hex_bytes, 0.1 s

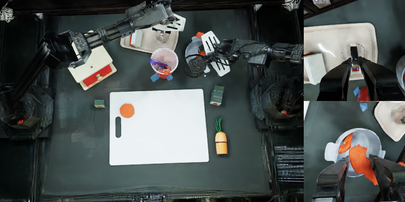R 176 958 407, -31 91 27, -45 -39 80, 33. L 32 962 526, 7 94 33, 97 1 -24, 11. Camera 1053, -1 97 24, 100 1 0

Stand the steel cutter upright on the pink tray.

7ED80A8077F58017BDA1F8037F7802800800800FFF
